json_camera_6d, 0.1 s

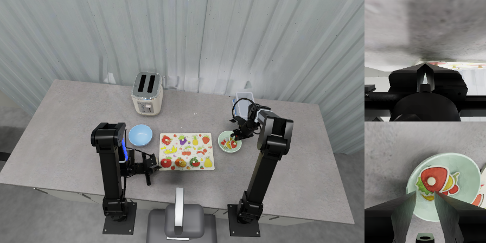R 301 95 1079, -23 54 81, -90 19 -38, 25. L -121 242 1043, 79 11 60, -25 -83 49, 0. Camera 1037, 2 -52 -86
{"right": {"position": [0.301, 0.095, 1.079], "rotation": [0.361, 0.818, -0.447, -0.904, 0.188, -0.384], "gripper": 0.025}, "left": {"position": [-0.121, 0.242, 1.043], "rotation": [-0.559, 0.540, 0.629, -0.255, -0.834, 0.490], "gripper": 0.000}}

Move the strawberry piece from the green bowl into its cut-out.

{"right": {"position": [0.296, 0.109, 1.079], "rotation": [0.501, 0.787, -0.360, -0.802, 0.265, -0.536], "gripper": 0.024}, "left": {"position": [-0.128, 0.249, 1.051], "rotation": [-0.604, 0.546, 0.581, -0.278, -0.827, 0.488], "gripper": 0.000}}
